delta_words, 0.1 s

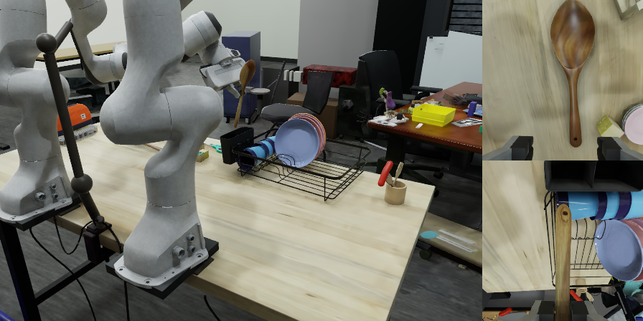R -7 303 1259, 55 75 -37, 58 -3 82, 12. L -403 459 1511, 18 97 -14, 64 -1 77, 48. Camera 593, 0 39 92, 100 1 0

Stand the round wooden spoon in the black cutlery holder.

R left 14 down 9 away 32 tipnear 2 cw 1 tipright 1 close 12 L right 5 down 33 away 15 tipnear 1 ccw 3 close 1
